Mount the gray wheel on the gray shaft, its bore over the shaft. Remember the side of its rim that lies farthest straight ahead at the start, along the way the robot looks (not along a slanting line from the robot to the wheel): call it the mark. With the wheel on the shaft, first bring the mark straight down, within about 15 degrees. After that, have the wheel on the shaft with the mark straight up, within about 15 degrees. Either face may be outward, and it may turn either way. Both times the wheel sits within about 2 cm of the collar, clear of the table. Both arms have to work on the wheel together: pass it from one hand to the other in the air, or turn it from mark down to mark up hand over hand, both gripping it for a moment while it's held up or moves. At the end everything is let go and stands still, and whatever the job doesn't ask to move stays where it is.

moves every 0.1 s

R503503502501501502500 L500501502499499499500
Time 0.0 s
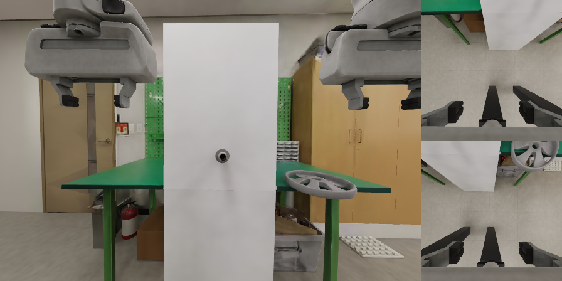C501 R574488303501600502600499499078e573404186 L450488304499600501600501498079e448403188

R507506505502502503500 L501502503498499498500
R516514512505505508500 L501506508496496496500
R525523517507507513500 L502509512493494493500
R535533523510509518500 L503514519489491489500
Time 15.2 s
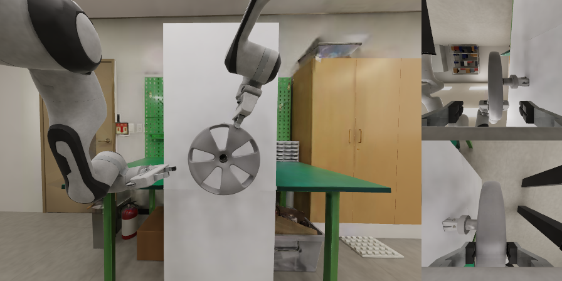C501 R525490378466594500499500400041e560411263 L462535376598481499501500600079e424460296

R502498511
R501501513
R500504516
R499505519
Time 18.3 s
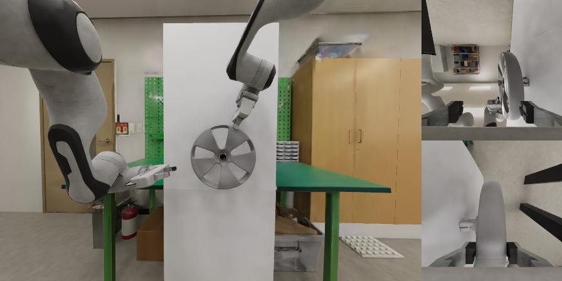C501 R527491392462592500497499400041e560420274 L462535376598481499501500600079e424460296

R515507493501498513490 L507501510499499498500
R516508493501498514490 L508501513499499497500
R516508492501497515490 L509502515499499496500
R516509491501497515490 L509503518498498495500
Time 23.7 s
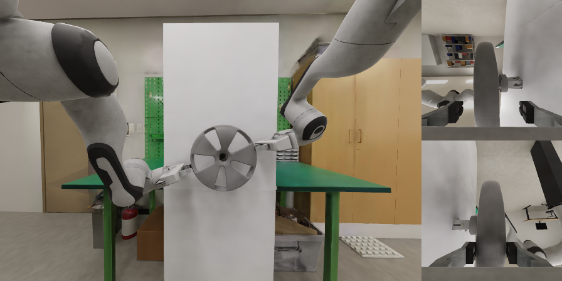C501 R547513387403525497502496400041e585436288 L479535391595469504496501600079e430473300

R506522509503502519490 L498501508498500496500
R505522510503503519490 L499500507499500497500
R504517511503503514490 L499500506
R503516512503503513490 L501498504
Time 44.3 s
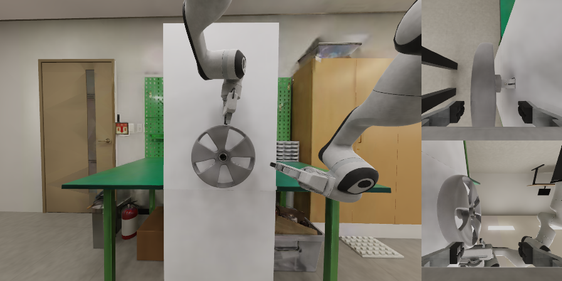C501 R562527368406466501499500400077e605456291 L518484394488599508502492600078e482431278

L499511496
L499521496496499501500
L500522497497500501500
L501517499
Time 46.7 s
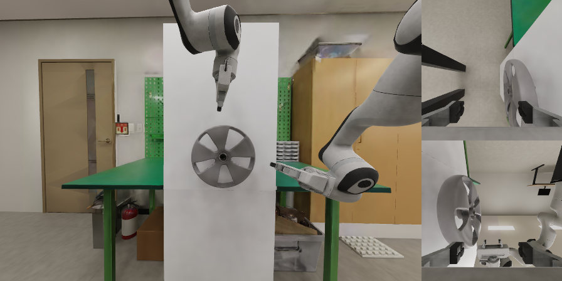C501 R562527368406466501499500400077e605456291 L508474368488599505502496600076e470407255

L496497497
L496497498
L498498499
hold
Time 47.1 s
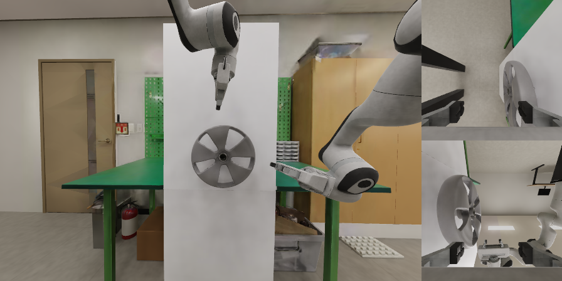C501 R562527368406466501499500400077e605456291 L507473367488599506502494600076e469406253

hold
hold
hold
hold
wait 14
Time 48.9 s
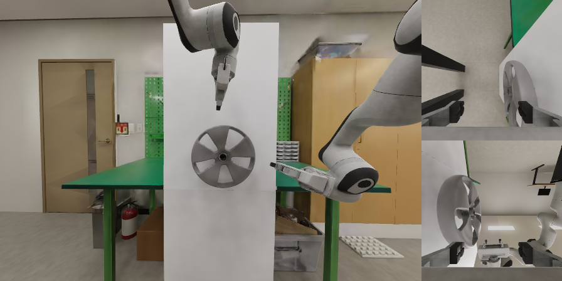C501 R562527368406466501499500400077e605456291 L507473367488599506502494600076e469406253

hold
hold
hold
hold
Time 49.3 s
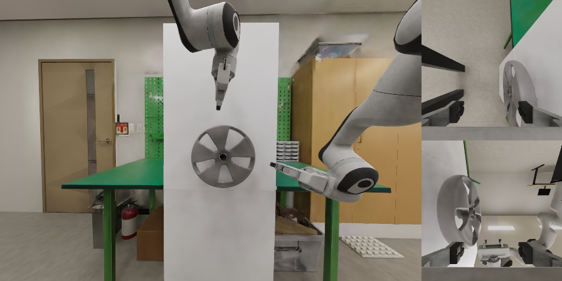C501 R562527368406466501499500400077e605456291 L507473368488599506502494600076e469407253

done
